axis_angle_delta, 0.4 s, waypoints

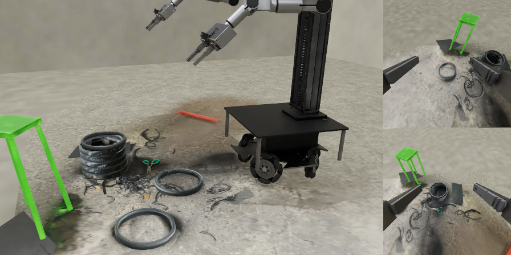R 660 -397 793, 75 0 -66, 0 -100 0, 92. L 602 398 736, 74 2 -67, 1 -100 -2, 92. Base. Camera 933 1724 967, -22 -91 -34, -97 24 0

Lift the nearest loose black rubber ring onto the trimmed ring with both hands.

right position: 0.0 0.0 0.0
left position: 0.0 0.0 0.0; rotation: -0.60 0.41 -0.68 0.1
base: 1.8 0.8 -0.4
